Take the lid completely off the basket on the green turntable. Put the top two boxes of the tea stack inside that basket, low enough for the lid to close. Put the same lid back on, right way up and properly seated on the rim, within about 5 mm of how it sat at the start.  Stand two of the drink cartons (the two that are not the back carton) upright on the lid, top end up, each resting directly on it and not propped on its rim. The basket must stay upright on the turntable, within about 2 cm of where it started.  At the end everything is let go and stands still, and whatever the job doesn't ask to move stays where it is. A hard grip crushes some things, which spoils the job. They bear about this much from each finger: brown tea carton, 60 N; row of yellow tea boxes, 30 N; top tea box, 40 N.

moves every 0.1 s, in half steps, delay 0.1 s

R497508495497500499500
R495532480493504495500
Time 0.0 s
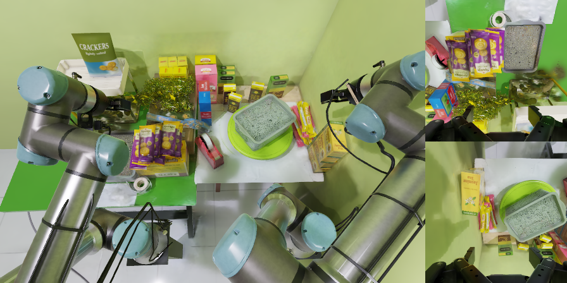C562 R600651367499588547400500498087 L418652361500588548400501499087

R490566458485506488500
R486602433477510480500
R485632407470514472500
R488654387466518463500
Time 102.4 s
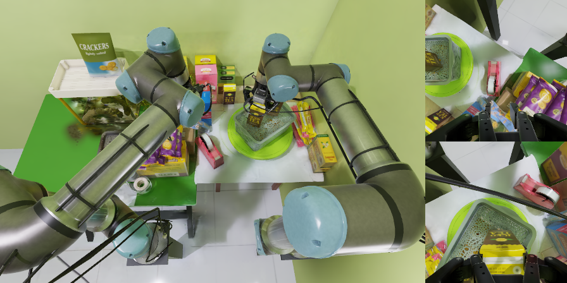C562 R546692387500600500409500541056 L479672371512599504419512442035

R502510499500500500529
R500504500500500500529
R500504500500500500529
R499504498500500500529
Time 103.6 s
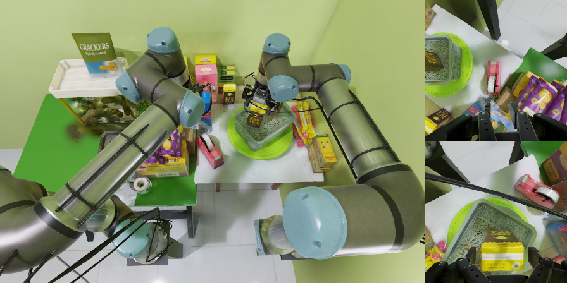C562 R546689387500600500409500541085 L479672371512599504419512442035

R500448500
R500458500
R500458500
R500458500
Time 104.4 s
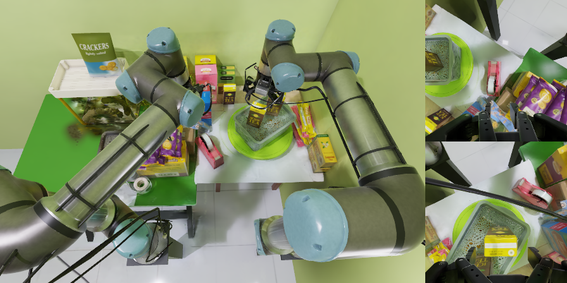C562 R546678387500600500409500541085 L479672371512599504419512442035

R500448500
R500458500
R500470500
R500482500
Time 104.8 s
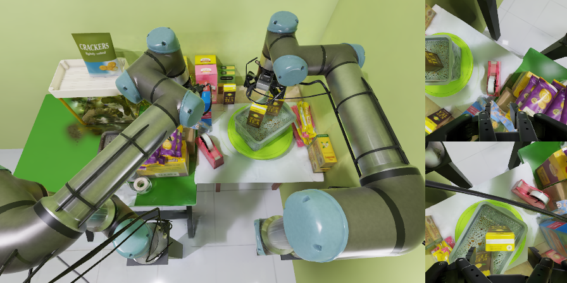C562 R546674387500600500409500541085 L479672371512599504419512442035

R500490500
R499494498
R499496498
hold
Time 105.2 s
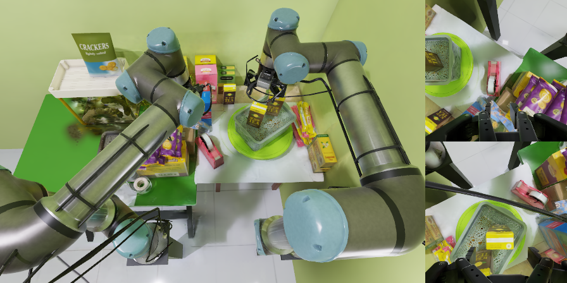C562 R546672387500600500409500541085 L479672371512599504419512442035

hold
hold
hold
hold
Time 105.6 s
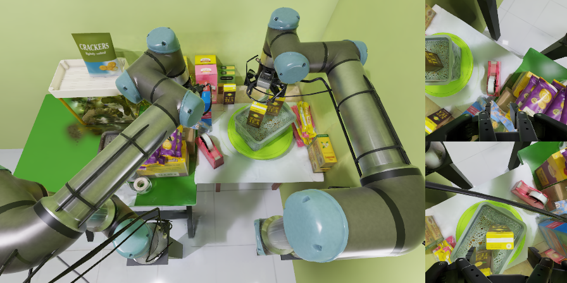C562 R546672387500600500409500541085 L479672371512599504419512442035

hold
hold
hold
hold
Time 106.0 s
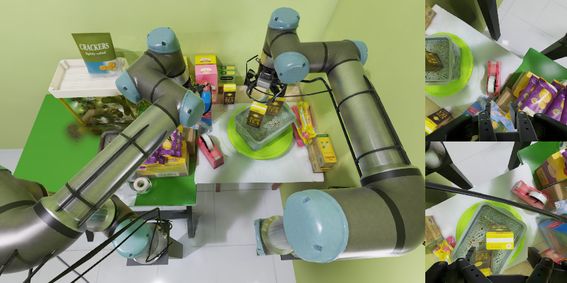C562 R546672387500600500409500541085 L479672371512599504419512442035

hold
hold
hold
hold
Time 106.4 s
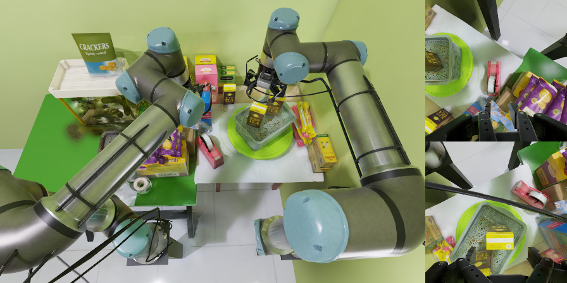C562 R546672387500600500409500541085 L479672371512599504419512442035

done
